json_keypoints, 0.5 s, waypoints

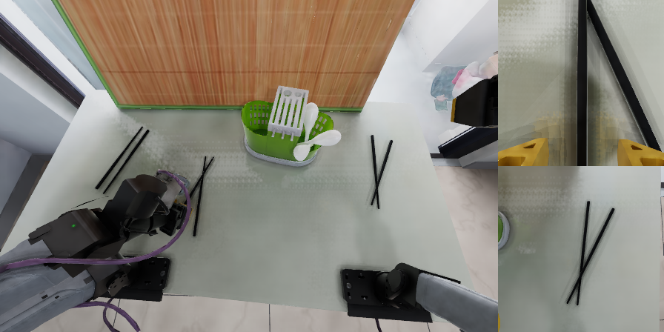R 272 -355 303, 46 1 -89, 0 -100 -2, 93. L 164 207 30, 43 -21 -88, -40 -92 2, 36. Camera 58 -1 551, 41 5 -91, 6 -100 -3
{"right": {"points": [216.7, -356.6, 409.2, 271.9, -298.6, 303.5, 271.5, -411.6, 301.7]}, "left": {"points": [112.4, 232.1, 135.0, 153.4, 181.6, 30.4, 175.3, 232.6, 29.2]}}

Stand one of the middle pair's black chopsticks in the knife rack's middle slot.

{"left": {"points": [113.3, 230.2, 119.4, 142.9, 188.9, 7.4, 164.4, 238.5, 7.8]}}
